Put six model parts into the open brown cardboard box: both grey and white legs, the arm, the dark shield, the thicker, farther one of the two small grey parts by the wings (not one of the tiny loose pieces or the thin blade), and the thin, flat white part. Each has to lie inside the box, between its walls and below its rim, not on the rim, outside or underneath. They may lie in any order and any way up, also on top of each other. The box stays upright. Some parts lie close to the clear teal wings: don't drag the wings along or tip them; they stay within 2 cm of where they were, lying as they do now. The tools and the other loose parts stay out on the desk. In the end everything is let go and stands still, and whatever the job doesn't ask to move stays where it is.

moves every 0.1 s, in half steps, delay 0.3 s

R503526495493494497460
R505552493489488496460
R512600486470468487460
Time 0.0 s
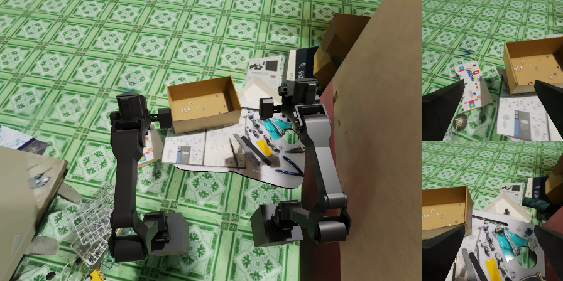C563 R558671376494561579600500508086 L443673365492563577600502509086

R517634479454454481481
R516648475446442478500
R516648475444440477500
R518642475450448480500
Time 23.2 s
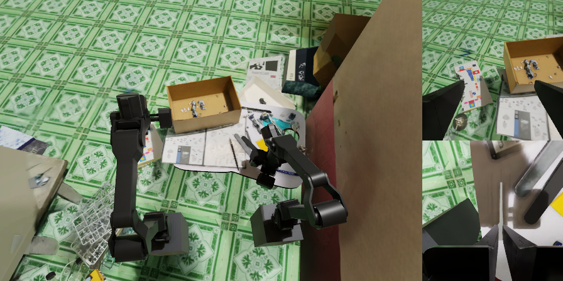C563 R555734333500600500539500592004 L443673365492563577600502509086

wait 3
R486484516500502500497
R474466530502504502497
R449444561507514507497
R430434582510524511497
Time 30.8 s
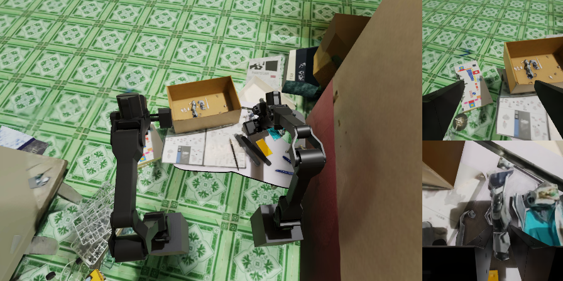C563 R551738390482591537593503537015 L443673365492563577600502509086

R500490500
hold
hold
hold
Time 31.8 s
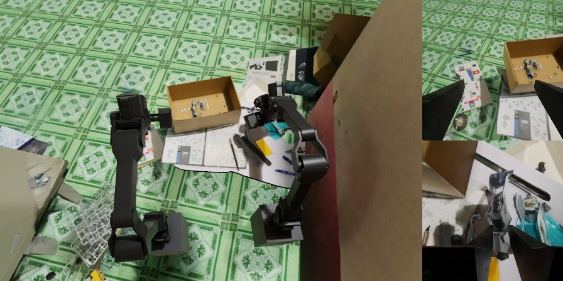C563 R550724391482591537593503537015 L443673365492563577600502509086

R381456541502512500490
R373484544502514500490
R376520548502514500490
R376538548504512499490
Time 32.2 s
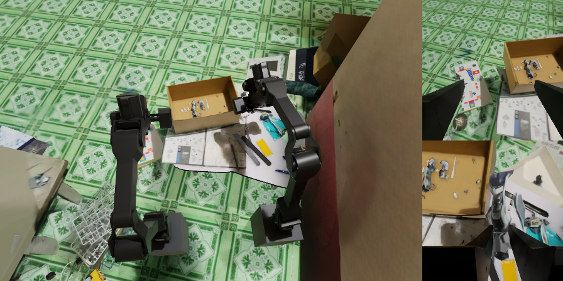C563 R535705396485591540595502531015 L443673365492563577600502509086

R390562548502510500490
R398578549502508500490
R428598544
R452610540
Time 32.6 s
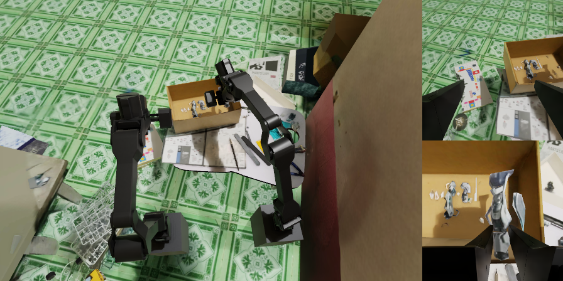C563 R510710406490590542597501522015 L443673365492563577600502509086

R478596530
R491576520
R496550513
R498536511
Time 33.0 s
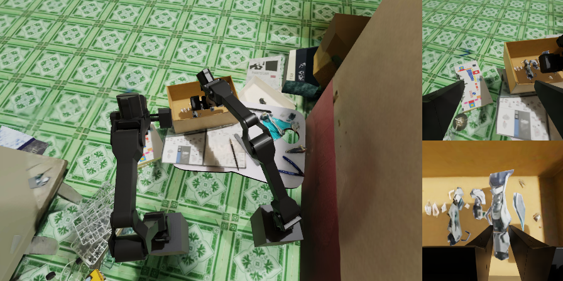C563 R496731414491590542598501520015 L443673365492563577600502509086

R501518504500500500514
R500508502500500500514
R500504500500500500513
hold
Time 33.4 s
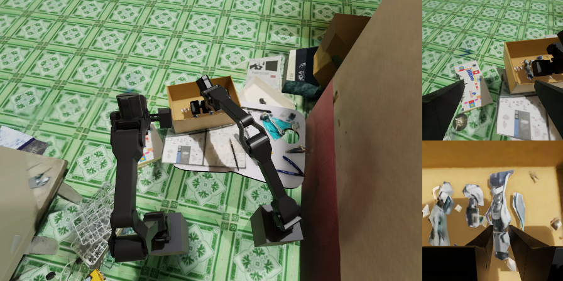C563 R496740416491590543598501520015 L443673365492563577600502509086

hold
hold
hold
R503476495
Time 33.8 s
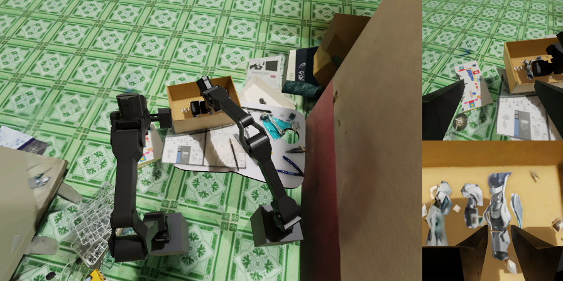C563 R496741416491590543598501519028 L443673365492563577600502509086

R502452489
R511410478
R517384465
R541380453500502500500
R560388446498506502500
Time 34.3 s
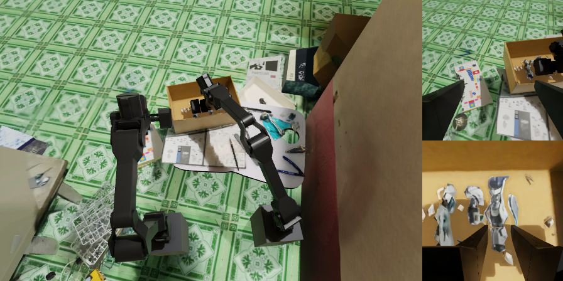C563 R496735415491590542598500520028 L443673365492563577600502509086

R587420436493526505500
R604442431489542506500
R618470429487556508500
R625488432485562508500
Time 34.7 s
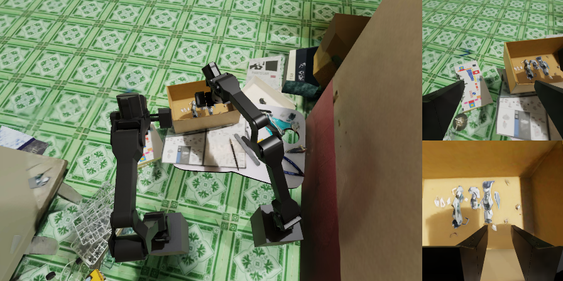C563 R505712405492590542599501516028 L443673365492563577600502509086

R627508433485570510511
R627518435483574511511
R626530437483576511506
R624536438482576513500
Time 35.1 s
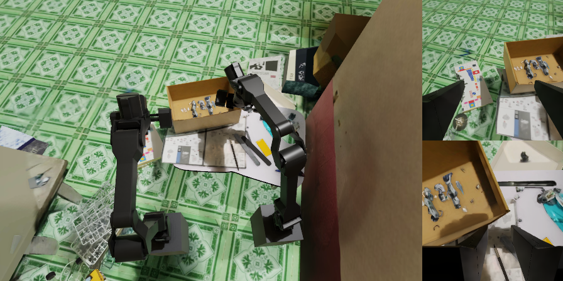C563 R529705391502594535597507477030 L443673365492563577600502509086

R622544440484574513500
R622550442483572511500
R620556442485566510500
R617558445487560508500
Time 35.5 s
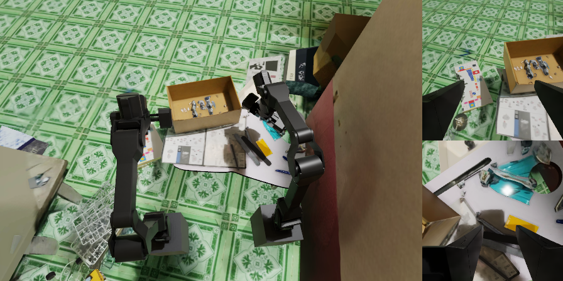C563 R554711379510597520571507430040 L443673365492563577600502509086

R610562450489546508500
R602562455493536505500
R572552468496518503500
R546540481
